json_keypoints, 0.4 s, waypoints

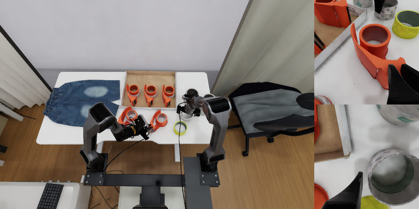R 319 -235 49, 14 -2 -99, -17 -99 0, 98. L 207 16 87, 42 -71 -57, -86 -51 0, 12. Camera -163 -19 1061, 48 -1 -88, 0 -100 1
{"right": {"points": [301.9, -231.9, 167.4, 329.0, -176.5, 48.6, 309.3, -293.2, 48.7]}, "left": {"points": [156.5, 100.4, 155.6, 192.9, 7.6, 87.0, 220.4, 23.9, 86.9]}}

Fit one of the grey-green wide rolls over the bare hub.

{"right": {"points": [302.4, -231.7, 179.2, 329.6, -175.6, 60.5, 309.6, -293.6, 60.6]}, "left": {"points": [157.5, 99.2, 157.3, 192.5, 8.4, 85.4, 219.8, 24.6, 85.2]}}
